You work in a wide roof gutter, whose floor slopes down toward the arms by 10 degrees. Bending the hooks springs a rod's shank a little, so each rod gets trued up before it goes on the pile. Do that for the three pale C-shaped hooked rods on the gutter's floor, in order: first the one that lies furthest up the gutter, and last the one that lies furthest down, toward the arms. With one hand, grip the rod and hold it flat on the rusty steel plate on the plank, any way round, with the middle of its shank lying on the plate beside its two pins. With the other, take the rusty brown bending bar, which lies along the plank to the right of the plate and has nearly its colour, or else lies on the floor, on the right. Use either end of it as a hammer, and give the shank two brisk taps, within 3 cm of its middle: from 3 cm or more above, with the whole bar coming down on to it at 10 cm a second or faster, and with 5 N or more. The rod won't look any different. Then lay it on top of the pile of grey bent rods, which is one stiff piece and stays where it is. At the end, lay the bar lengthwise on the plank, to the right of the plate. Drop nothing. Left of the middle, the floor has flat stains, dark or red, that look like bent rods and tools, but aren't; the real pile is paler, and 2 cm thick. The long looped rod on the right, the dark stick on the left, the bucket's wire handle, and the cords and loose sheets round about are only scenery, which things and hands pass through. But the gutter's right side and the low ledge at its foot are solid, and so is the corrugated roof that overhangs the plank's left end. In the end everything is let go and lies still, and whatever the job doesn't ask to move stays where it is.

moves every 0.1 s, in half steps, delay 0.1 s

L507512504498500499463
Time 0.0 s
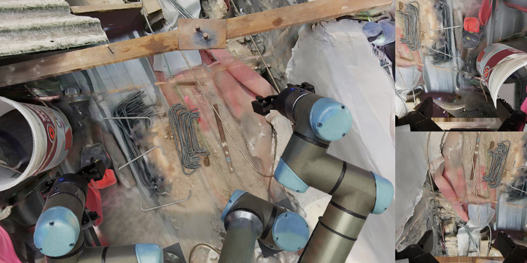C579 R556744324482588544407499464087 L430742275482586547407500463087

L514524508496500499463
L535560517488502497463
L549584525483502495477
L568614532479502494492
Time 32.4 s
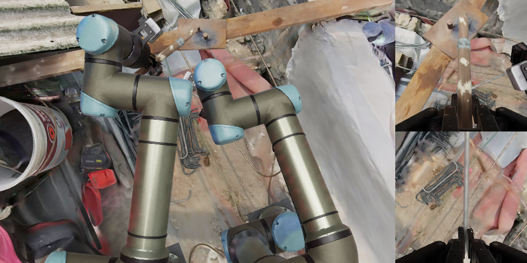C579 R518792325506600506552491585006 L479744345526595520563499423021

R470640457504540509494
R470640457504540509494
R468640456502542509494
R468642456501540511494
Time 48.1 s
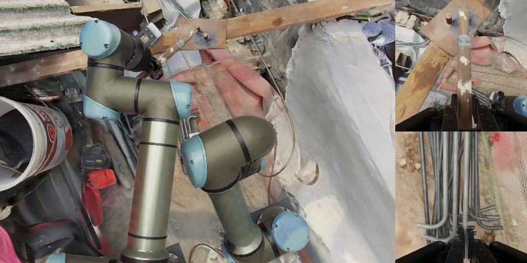C579 R505890299493599510598504522006 L479749345526595520563499423021

R500500500500500500518
R501486498500500500518
R501472496500500500510
R506432493500500500526 L513500505500502500490
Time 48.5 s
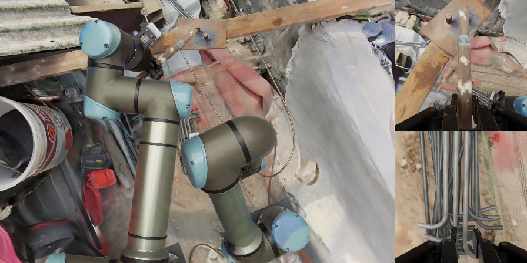C579 R505888299493599510598504522024 L479749345526595520563499423021

R509406490500498500526 L526498513502504501490
R513388497504484499526 L561492528504510501490
R515394504507472498515 L586486541508514502490
R521410516509450496500 L618482554509518504490
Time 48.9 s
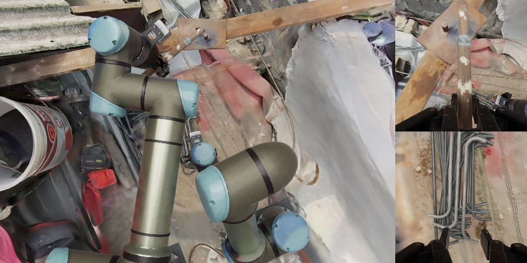C579 R507870298493599512595503530050 L488748349526594520559501419021

R525422523512438495500 L627484558511520505490
R527432530513428491500 L637482561513520505490
R527430530515426490500 L635484562513520505490
R529430532516426488500 L637482563513520505490
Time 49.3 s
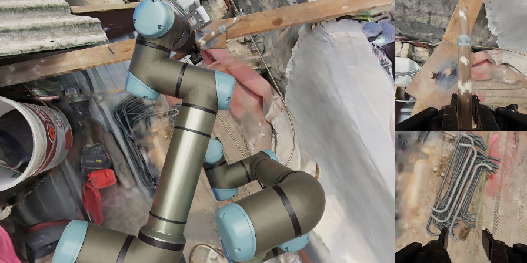C579 R511856302492598516575495566050 L512745360526594524549509413021

R529430532517424490500 L635482562511520505490
R529430530516426488500 L635484560511520505490
R527428532516426486500 L635484560511520507490
R527428530517426484500 L635486562511520507490
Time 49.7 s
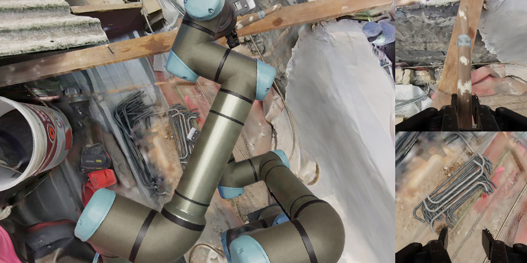C579 R516843308490597522536483592050 L537741371526593527537517409021

R527428532517426484500 L635484562511522507490
R525436529516434486500 L627492558511520507490
R522444526514444487500 L620496554511518507490
R516462517509462490500 L590528542509512504490
